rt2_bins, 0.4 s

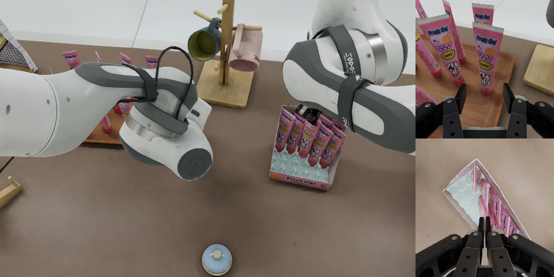R 550 -168 179, 3 -5 -100, 76 -64 6, 4. L 624 196 84, 79 36 -50, 41 -91 -1, 57. Camera 2 2 851, 57 7 -82, 12 -99 -1

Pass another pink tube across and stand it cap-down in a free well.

0 128 128 128 128 128 128 254 128 128 128 128 128 128 87
